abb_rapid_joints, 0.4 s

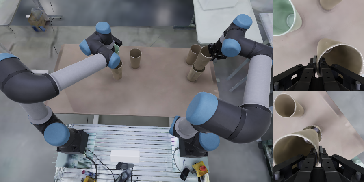R joints -205 -96 103 -98 -86 17, 469 -465 306, 5 5 -100, -67 -74 -7, 5. L joints -219 -79 102 -112 -94 1, 496 163 187, -5 -5 -100, -64 -77 7, 5. Camera -161 -7 1132, 43 0 -90, 3 -100 2
T_ROB_R: MoveAbsJ [-205.3,-96.3,102.9,-97.9,-86.4,17.2], vmax, fine, tool0;
T_ROB_R: g_MoveTo 4.5;
T_ROB_L: MoveAbsJ [-218.6,-78.7,101.9,-112.5,-94.2,1.4], vmax, fine, tool0;
T_ROB_L: g_MoveTo 4.5;

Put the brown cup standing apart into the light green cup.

T_ROB_R: MoveAbsJ [-205.7,-93.8,112.4,-109.8,-86.5,16.8], vmax, fine, tool0;
T_ROB_R: g_MoveTo 0.0;
T_ROB_L: MoveAbsJ [-216.6,-80.5,82.1,-91.0,-94.2,3.4], vmax, fine, tool0;
T_ROB_L: g_MoveTo 0.2;
